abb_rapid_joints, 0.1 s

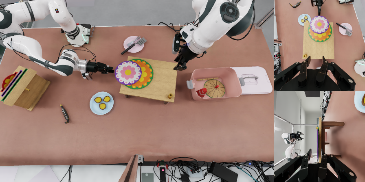R joints 114 -80 -106 -146 82 163 -90, 391 -165 178, 18 98 0, 0 0 -100, 41. L joints -18 -4 -8 -112 -14 110 79, 475 236 382, -5 -24 -97, -98 18 0, 51. Camera 869 35 1046, -34 -2 -94, 0 100 -2
T_ROB_R: MoveAbsJ [114.1,-79.9,-105.8,-146.0,81.7,162.8,-89.7], vmax, fine, tool0;
T_ROB_R: g_MoveTo 40.6;
T_ROB_L: MoveAbsJ [-17.7,-4.5,-8.3,-111.8,-14.1,110.4,78.8], vmax, fine, tool0;
T_ROB_L: g_MoveTo 50.5;

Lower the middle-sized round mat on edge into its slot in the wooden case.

T_ROB_R: MoveAbsJ [117.2,-81.7,-105.3,-143.7,85.3,164.5,-93.3], vmax, fine, tool0;
T_ROB_R: g_MoveTo 40.4;
T_ROB_L: g_MoveTo 49.8;
